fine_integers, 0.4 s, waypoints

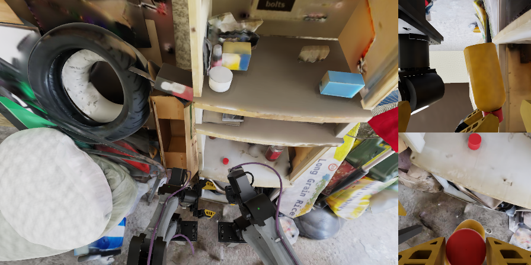R 144 -105 653, 52 9 -85, 20 -98 2, 30. L 107 -17 607, -2 -92 -40, 100 -3 1, 92. Camera -120 21 1482, 54 3 -84, 3 -100 -1
14414,-10483,65342,-29722,-3167,-8505,2982,10681,-1738,60659,15298,14782,-9987,9170

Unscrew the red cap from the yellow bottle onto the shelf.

13069,-7511,68242,-28390,-2876,-10781,0,10675,-1739,60654,15296,14781,-9989,9296
